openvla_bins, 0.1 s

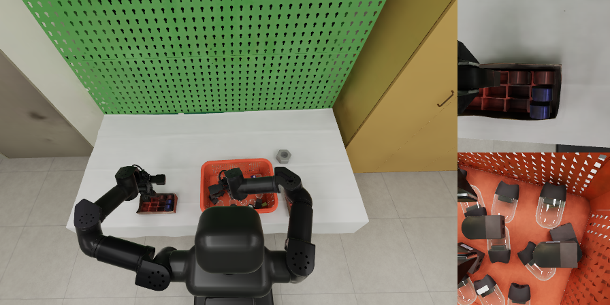R 25 231 1368, 5 44 90, -32 -84 43, 53. L -445 221 1319, 4 53 85, 3 85 -53, 22. Camera 1403, -2 -53 -85

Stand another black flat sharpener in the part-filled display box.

128 129 130 126 129 127 131 127 129 130 128 128 128 0
